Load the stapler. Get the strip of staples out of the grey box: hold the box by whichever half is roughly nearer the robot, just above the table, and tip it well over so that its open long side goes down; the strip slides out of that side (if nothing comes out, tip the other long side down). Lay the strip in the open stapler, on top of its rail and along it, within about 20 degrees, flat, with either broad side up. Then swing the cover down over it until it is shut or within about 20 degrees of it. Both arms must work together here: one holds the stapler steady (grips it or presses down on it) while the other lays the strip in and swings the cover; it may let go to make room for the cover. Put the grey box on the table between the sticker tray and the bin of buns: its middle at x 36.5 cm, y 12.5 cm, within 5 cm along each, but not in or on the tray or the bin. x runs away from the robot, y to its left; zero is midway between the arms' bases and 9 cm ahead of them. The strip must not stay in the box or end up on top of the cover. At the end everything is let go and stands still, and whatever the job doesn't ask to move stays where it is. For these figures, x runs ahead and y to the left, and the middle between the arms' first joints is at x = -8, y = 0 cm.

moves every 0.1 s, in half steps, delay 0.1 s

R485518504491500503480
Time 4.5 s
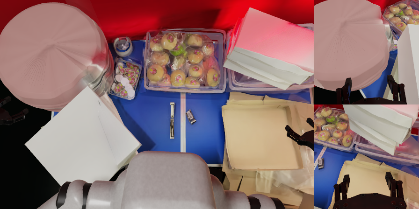C577 R619705279476560576595500530073e598693165 L380706298546559567584497445073e391671185

R471538506483500506480
R442570511470498510487e533462499
R423596515462496512500e551460514
R409612511454494513500
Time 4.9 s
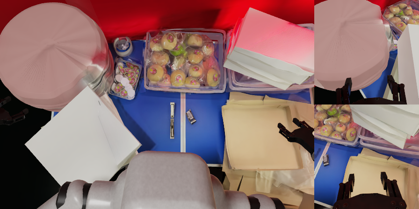C577 R612715281473569567595510528054e602690167 L380706298546559567584497445073e391671185

R407608514453496515500
R406602518457494516500
R410602521457494516500
R417612512452496513500e598438616
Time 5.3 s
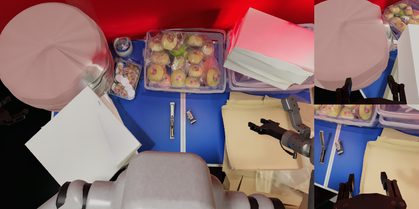C577 R591738285461583539592532523054e617686182 L380706298546559567584497445073e391671185

R416620510450496513500e586454644
R411618511453490505500e570462668
R417608516458486498500e525530657
R414590523472472484500e501548658
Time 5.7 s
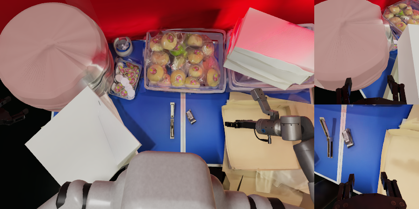C577 R576758286454588513588544516054e628681204 L380706298546559567584497445073e391671185

R396578531482458473500e488544678
R383568537491444462500e475524707
R379566541497432453500e454512730
R383562537498434447500e429512728
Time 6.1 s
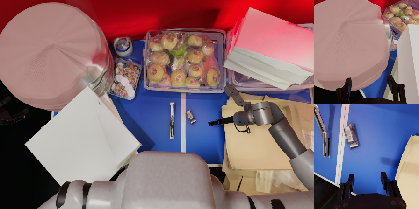C577 R559769289462593497588537530054e625688229 L380706298546559567584497445073e391671185

R394558535499438441500e406510721
R423540527501456450500e413494675
R453522519503476466500e434480614
R488510510502492484500
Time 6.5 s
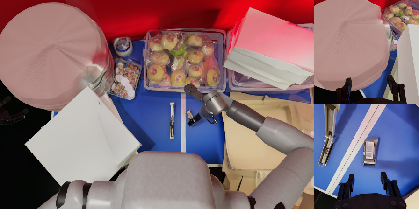C577 R543778292492599489584513553054e614690256 L380706298546559567584497445073e391671185

R501502506
R504500503
hold
hold
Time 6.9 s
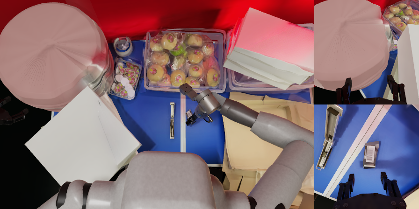C577 R543778293494599489584510554054e611689260 L380706298546559567584497445073e391671185

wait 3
R500508502502502500493
R499516504502506500493
R496524501500508502495
R495526503500506502500e494492513
R496524501500504502495e495484518
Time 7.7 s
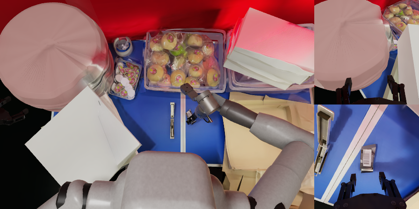C577 R543782294494599491586510551047e611690260 L380706298546559567584497445073e391671185

R500520502500502500495
R498520500
R495520495
R495520493e494492511
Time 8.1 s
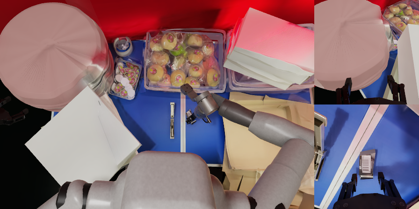C577 R543786295494599492587509549043e609688262 L380706298546559567584497445073e391671185

R495516493e494486515
R502508500500500500476
R500502502500500502476
R498500500500500502484
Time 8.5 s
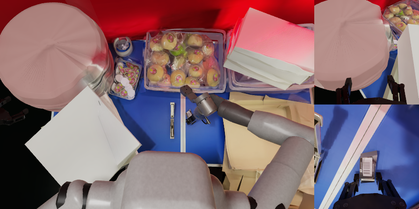C577 R543788294494599491587510549030e609687264 L380706298546559567584497445073e391671185

R498500500500500500490
R498500498498500500490
R500500500498500500490
hold
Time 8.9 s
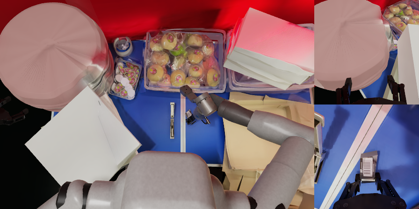C577 R542788294493599491587510549029e609687264 L380706298546559567584497445073e391671185

hold
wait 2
R500492502
R503484505500498500490
R510478512502482502490
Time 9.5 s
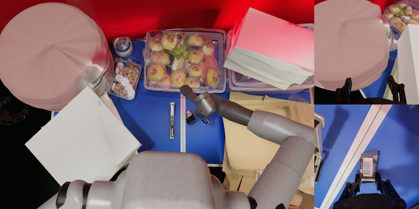C577 R542787294493599490586511549029e609686264 L380706298546559567584497445073e391671185

R515474518503470505490
R517478523503460509490e508460515
R517482523503450509490e502446525
R528490518510448498490
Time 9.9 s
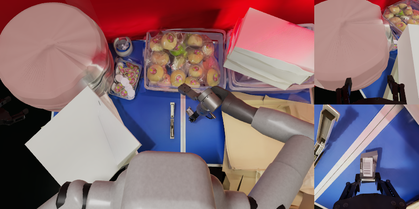C577 R546783298491599491568513572029e610681266 L380706298546559567584497445073e391671185

R526496514518450490490
R518502503524454487490
R518504501531458484490e500470510
R515506496535466483490e502486502
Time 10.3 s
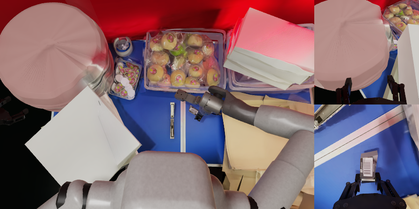C577 R551784301501600508541492591029e611675268 L380706298546559567584497445073e391671185

R514504500537472483490
R501502494539484486490
R500502488541494486490
R494504483540496490490e497558477
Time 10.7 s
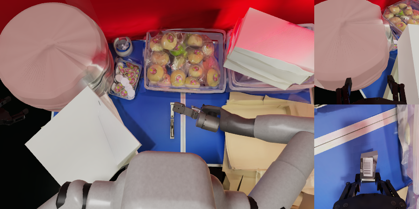C577 R553783304510593535527463589029e611678266 L380706298546559567584497445073e391671185

R496506485540496490490e489554480
R496504487542496488490
R494506483540496488490
R496508483538498490490
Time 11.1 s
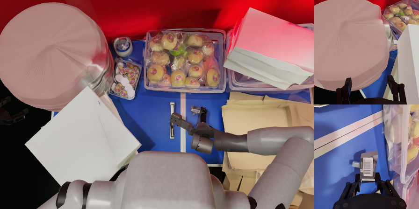C577 R553782304517573567519431570029e609692259 L380706298546559567584497445073e391671185

R498508488536498489490
R501508492521500493490
R515516484507504497490
R508498513
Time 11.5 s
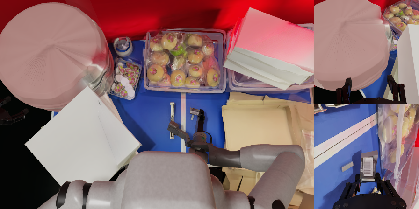C577 R552783303519558579514419557029e608703249 L380706298546559567584497445073e391671185

R509494524e506502489
R509494524e506502487
R512498514
R505502505
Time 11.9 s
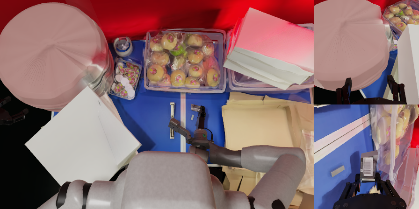C577 R553782307519557580514418556029e609704247 L380706298546559567584497445073e391671185

R503500505
hold
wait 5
R498496502488502502490
R495494503475504506490
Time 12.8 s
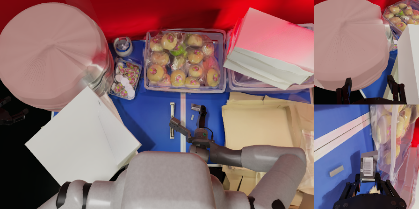C577 R554783307520561577514421559029e609701249 L380706298546559567584497445073e391671185

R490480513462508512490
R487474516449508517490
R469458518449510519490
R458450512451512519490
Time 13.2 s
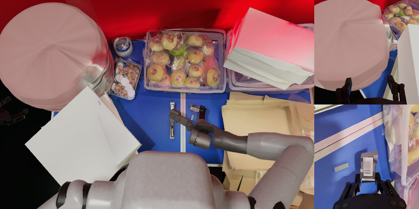C577 R551781306516587547527450582029e609690260 L380706298546559567584497445073e391671185

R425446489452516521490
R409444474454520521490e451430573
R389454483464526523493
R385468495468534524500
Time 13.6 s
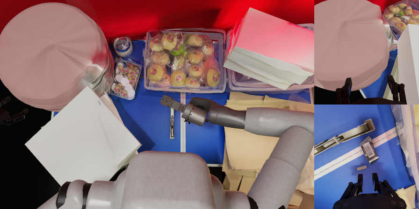C577 R533771299505599512547488588019e603678274 L380706298546559567584497445073e391671185

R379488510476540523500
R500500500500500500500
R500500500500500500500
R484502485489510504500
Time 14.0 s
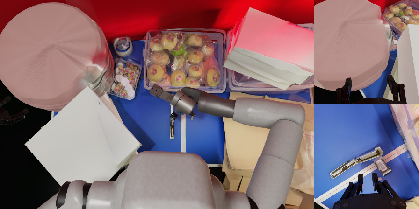C577 R524770298498600501558500582019e596677278 L380706298546559567584497445073e391671185

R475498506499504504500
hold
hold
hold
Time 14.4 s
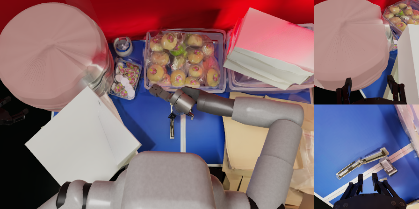C577 R520769299496600501559501581019e595678278 L380706298546559567584497445073e391671185

hold
R510502503498490500529
R519504509498480500529
R534508513494466499519e504454511
R548510517492452499500e492412525
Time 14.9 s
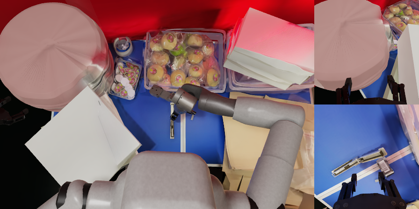C577 R523771300495600499548503588047e596675279 L380706298546559567584497445073e391671185

R563516528493444495500e479392533
R574522531493436495500e467394531
R584534533491434493500e464416525
R588540533491438491500e467450517
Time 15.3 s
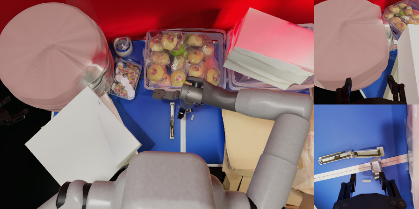C577 R529774304495600494519507598047e593663282 L380706298546559567584497445073e391671185

R565532524495460491500
R536522514496476497500
R517510507498488500500
R510502503e504506499
